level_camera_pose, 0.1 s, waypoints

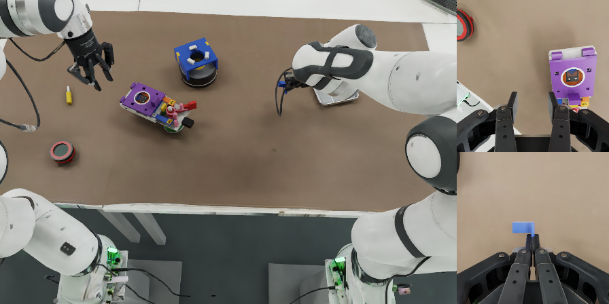R 216 940 703, -37 90 22, 92 34 17, 4. L -340 820 623, 15 96 -22, 59 9 81, 42. Camera 1031, 2 90 44, 100 -2 0
R554735426463590522592534517004 L415705406515596478559509581042

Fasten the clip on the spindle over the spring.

R541735429450584519586548516000 L423707412523592469569507572042
